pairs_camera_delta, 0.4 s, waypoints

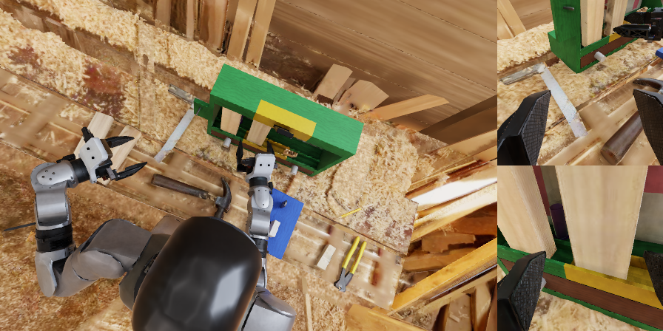R 15 -59 808, -7 -91 41, 97 3 23, 72. L -254 -31 662, 73 -35 58, 50 86 -12, 61. Camera 857, 16 -23 -96

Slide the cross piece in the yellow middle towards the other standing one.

R: position x=-14 y=-3 z=+0 rotation rx=+1.7 ry=-3.8 rz=-7.2 grip=-2 | L: position x=+20 y=+18 z=+25 rotation rx=-2.8 ry=-4.7 rz=+10.3 grip=-1
